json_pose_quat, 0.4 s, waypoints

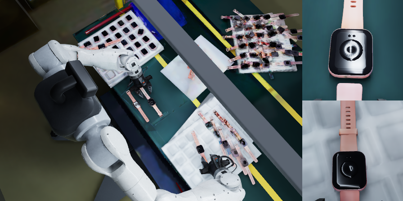R 356 -447 96, 15 55 -82, 97 -25 1, 39. L 304 37 26, 1 -56 -83, -100 -2 0, 39. Camera 90 -350 1278, 16 26 -95, 83 -56 -1
{"right": {"position": [0.356, -0.447, 0.096], "rotation": [0.179, -0.755, -0.585, -0.236], "gripper": 0.039}, "left": {"position": [0.304, 0.037, 0.026], "rotation": [0.204, 0.684, -0.668, 0.210], "gripper": 0.039}}

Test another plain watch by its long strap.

{"right": {"position": [0.343, -0.309, 0.087], "rotation": [0.223, -0.716, -0.630, -0.204], "gripper": 0.040}, "left": {"position": [0.304, 0.037, 0.027], "gripper": 0.040}}
